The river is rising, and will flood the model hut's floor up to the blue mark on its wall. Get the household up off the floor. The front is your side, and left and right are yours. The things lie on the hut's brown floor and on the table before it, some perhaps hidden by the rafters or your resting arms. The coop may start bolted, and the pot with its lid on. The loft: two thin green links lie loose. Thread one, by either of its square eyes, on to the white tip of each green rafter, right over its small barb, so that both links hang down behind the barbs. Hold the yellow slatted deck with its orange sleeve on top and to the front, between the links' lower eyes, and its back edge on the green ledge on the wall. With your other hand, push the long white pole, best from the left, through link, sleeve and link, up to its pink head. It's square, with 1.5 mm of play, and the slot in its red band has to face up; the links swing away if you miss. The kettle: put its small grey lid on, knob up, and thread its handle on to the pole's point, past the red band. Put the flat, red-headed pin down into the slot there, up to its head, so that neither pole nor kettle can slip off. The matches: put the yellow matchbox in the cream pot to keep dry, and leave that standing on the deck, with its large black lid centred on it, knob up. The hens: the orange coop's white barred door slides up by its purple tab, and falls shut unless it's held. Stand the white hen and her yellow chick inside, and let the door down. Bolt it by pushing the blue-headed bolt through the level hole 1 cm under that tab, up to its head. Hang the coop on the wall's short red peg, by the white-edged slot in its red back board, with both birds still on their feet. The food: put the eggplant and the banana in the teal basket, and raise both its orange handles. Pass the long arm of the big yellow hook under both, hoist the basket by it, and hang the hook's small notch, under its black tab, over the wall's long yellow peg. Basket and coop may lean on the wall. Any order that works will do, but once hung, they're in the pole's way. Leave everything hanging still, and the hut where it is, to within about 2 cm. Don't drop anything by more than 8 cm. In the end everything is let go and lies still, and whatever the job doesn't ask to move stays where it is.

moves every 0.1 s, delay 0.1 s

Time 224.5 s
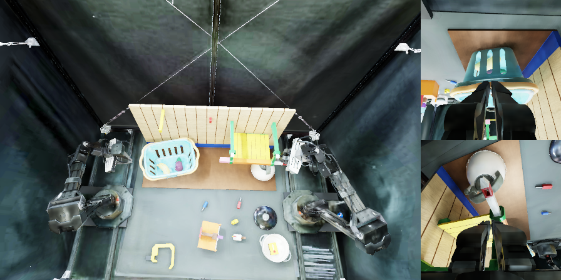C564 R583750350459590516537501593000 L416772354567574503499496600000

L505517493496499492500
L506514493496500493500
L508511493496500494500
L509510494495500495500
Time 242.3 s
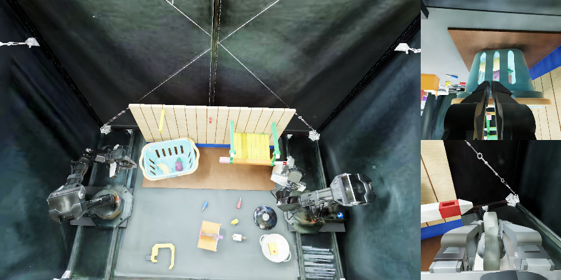C564 R607771350540521589409500541023 L420779351576565502497500600000

R512492496500507501490
R512492496500507501490
R507490496500503500490
R501487495500499500490
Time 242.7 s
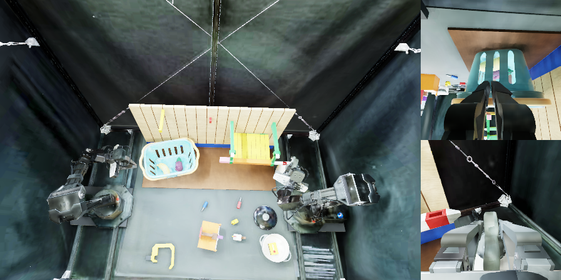C564 R610768349546521586412499547023 L420779351576565502497500600000

R497485494500496500490
R496490495501497501490
R496490496501496500490
R496487496500495500490
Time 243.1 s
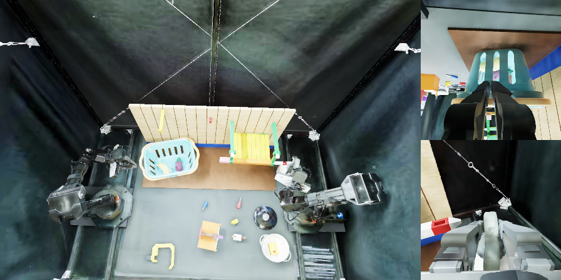C564 R610764348544521588411499545023 L420779351576565502497500600000

R495486495500495500490
R495485495500495501490
R494485495500494500490
R495487496500495500490
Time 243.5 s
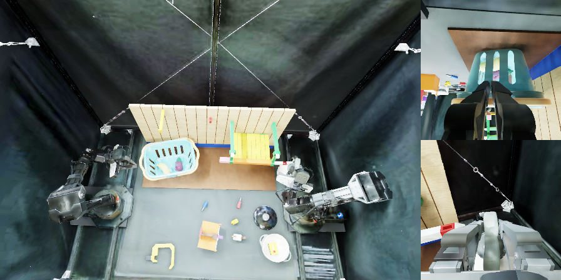C564 R609759346539521590408499540023 L420779351576565502497500600000

R494486496501494500490
R493485496501494501490
R493486497501494501490
R495492498500496500490
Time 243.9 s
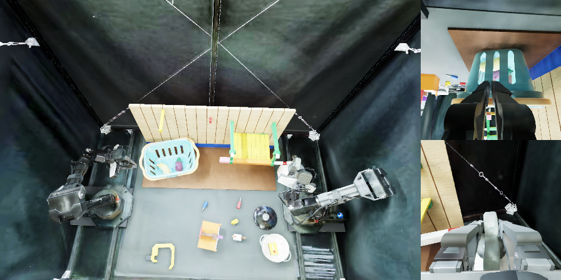C564 R608755345533521592406499534023 L420779351576565502497500600000

R497496499
R497498500
R497498500
R497498500
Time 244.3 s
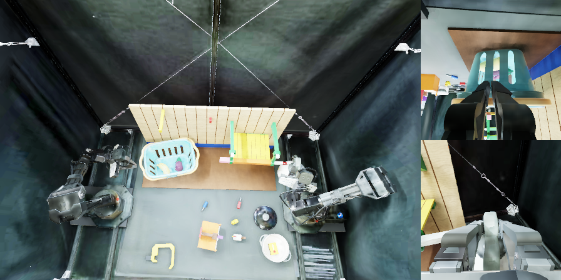C564 R608754344531521593405499532023 L420779351576565502497500600000

R497499500
R497499500
hold
hold
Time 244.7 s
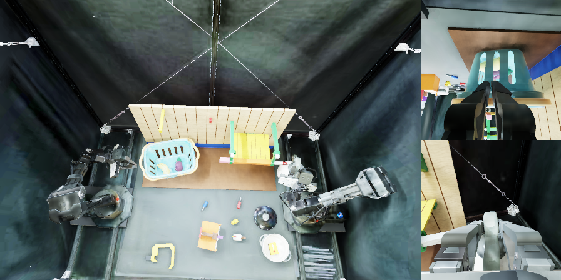C564 R607753344531521593405499532023 L420779351576565502497500600000

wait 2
R494500499501496501490
R488500498501493502490
R490500498501494502490
R489500500501495502490
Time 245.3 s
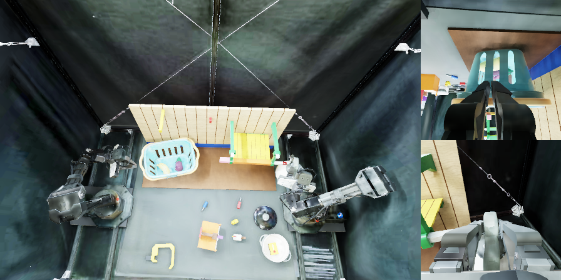C564 R605753344525521594404498526023 L420779351576565502497500600000

R487500501501495501490
R490501501501496501490
R489500501500496501490
R487500500500495501490
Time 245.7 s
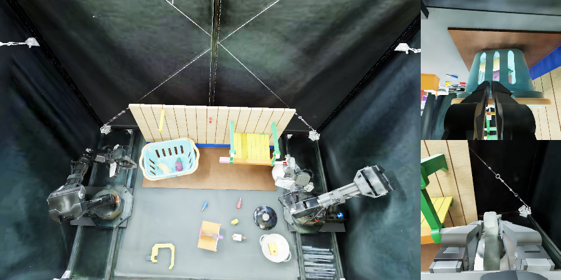C564 R601753344520520596402497521023 L420779351576565502497500600000

R489500500500496501490
R490500501500496500490
R489499501500496500490
R489499501500496501490
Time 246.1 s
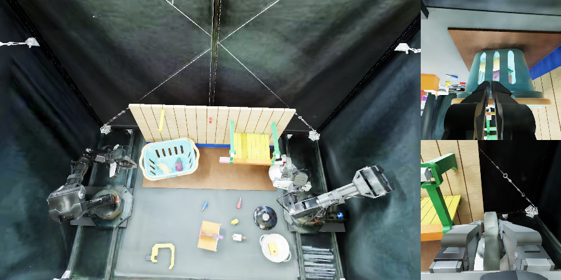C564 R597753344514521597401497515023 L420779351576565502497500600000

R490500501500497501490
R491500501500497500490
R492499501500497500490
R493499501
